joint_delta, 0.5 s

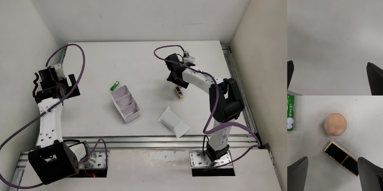R joints 24 108 79 -37 32 50, 404 -179 92, 54 -32 -78, -52 -86 -1, 63. L joints 19 63 54 -38 0 1, 280 402 188, 65 23 -73, 30 -95 -3, 90. Camera -175 21 939, 50 0 -86, -1 -100 -1

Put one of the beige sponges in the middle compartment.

R500494462577541464501
